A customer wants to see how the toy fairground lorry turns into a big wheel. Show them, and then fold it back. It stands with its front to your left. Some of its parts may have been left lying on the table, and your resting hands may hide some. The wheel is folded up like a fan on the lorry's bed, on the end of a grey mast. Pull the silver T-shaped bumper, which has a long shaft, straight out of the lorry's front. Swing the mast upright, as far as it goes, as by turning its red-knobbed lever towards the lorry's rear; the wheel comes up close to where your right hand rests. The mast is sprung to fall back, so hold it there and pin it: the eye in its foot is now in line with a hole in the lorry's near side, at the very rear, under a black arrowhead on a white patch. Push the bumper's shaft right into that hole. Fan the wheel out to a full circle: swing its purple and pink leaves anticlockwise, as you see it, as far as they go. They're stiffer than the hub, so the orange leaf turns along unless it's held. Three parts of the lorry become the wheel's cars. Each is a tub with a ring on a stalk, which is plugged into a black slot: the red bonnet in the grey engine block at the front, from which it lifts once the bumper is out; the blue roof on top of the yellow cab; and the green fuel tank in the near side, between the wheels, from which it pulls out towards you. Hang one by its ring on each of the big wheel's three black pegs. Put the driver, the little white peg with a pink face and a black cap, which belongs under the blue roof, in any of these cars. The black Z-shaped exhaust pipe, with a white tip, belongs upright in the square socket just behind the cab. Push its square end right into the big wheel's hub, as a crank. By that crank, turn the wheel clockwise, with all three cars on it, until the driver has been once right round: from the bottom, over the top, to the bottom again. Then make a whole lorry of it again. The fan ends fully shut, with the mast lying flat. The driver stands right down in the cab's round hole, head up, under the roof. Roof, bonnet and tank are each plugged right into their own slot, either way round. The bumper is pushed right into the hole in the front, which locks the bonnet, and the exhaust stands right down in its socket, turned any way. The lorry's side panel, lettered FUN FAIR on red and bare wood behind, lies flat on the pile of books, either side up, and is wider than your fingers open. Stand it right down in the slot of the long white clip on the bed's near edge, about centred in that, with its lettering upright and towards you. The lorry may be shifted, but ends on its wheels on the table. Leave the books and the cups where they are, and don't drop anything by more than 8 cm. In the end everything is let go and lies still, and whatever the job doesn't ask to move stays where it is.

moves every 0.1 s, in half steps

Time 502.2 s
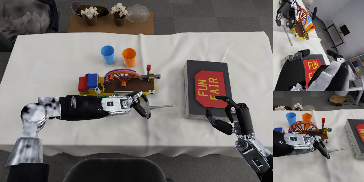C565 R566640303439522576538423552043e611631210 L513676314565575487488527596059e431620286

L501482506465498495490
L499484508465498497490e512476502
L501484506465500495490e517474504
L501484506467500494490
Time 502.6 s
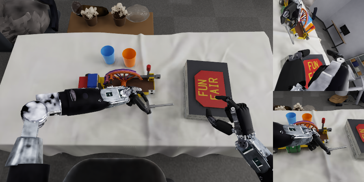C565 R566640303439522576538423552043e611631210 L513673314568566468489552584059e433618286

L501488504465500497490
L501490504463500497490
L503490504465498495490
L503494504481498496490e516488502
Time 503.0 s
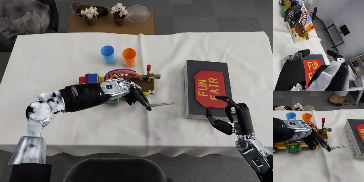C565 R566640303439522576538423552043e611631210 L513671315571553453491572569059e435618287

Le510486501
hold
hold
hold
R500498512496500497496 L494488503
